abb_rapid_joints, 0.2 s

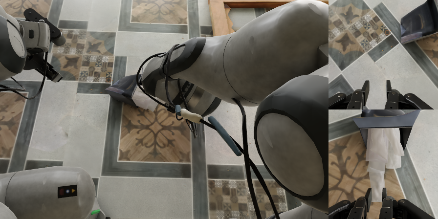R joints 16 12 18 -148 47 168 -93, 397 26 69, 6 30 -95, 99 -16 1, 22. L joints 19 -28 6 -164 -11 143 62, 350 370 202, 18 -10 -98, -50 -87 0, 33. Camera 3 -2 862, 41 5 -91, 18 -98 3
T_ROB_R: MoveAbsJ [16.1,11.6,18.3,-147.8,46.8,167.5,-93.1], vmax, fine, tool0;
T_ROB_R: g_MoveTo 22.4;
T_ROB_L: MoveAbsJ [19.1,-27.6,6.1,-163.8,-11.2,142.9,62.4], vmax, fine, tool0;
T_ROB_L: g_MoveTo 32.6;

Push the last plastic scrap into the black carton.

T_ROB_R: MoveAbsJ [20.6,15.6,18.1,-144.4,44.9,169.8,-86.6], vmax, fine, tool0;
T_ROB_R: g_MoveTo 0.0;
T_ROB_L: g_MoveTo 32.0;
